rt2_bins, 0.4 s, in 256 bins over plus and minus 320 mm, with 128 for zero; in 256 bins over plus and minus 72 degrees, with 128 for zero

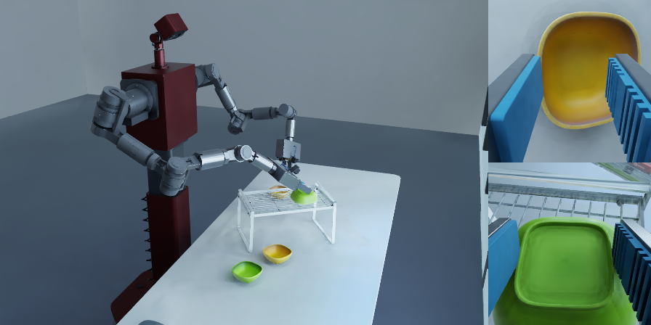R 581 -4 221, 57 58 -57, 68 -73 -6, 48. L 407 394 92, 6 -44 -90, -34 -86 39, 31. Camera 949 -1678 939, -32 88 -34, 94 34 0

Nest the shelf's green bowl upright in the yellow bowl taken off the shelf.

0 127 128 146 148 148 127 235 131 121 162 114 109 124 146
